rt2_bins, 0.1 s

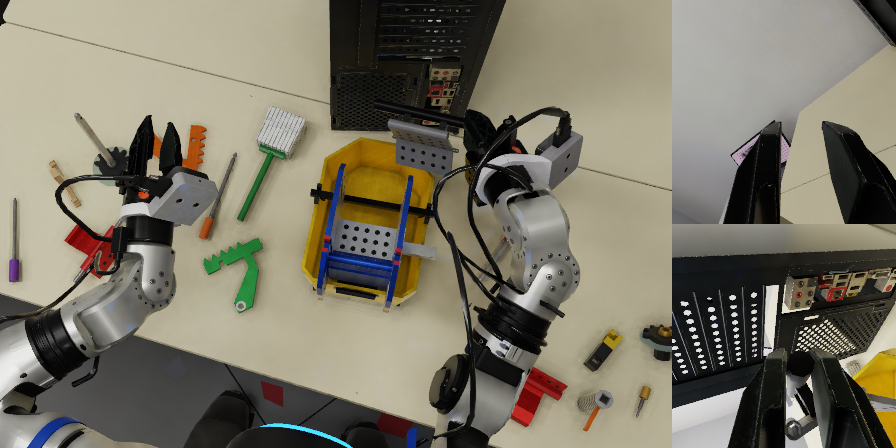R 478 -65 219, 78 48 -40, -34 -22 -91, 13. L 356 260 242, 96 27 9, 25 -63 -74, 24. Camera 81 -28 942, 31 10 -95, 30 -96 0

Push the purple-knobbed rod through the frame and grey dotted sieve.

0 127 131 126 133 128 132 255 128 128 128 128 128 128 182
